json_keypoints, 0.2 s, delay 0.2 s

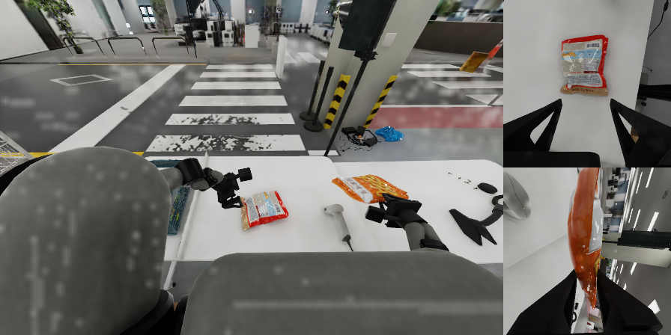R 389 -419 191, 94 -6 -33, 33 -3 94, 29. L 425 108 155, 11 -49 -86, -98 -22 -1, 79. Base. Camera 65 60 674, 71 -1 -71, -1 -100 0
{"right": {"points": [275.9, -411.1, 230.3, 380.9, -418.0, 167.7, 397.0, -419.6, 214.0]}, "left": {"points": [411.1, 166.4, 259.2, 376.7, 97.1, 155.0, 473.0, 118.4, 155.7]}, "base": [0.0, 0.0, 0.000]}

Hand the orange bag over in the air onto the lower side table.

{"right": {"points": [264.7, -442.2, 222.4, 368.0, -463.0, 160.5, 383.0, -466.3, 203.8]}, "left": {"points": [411.1, 166.3, 259.2, 376.0, 96.8, 155.0, 473.7, 118.4, 155.8]}}
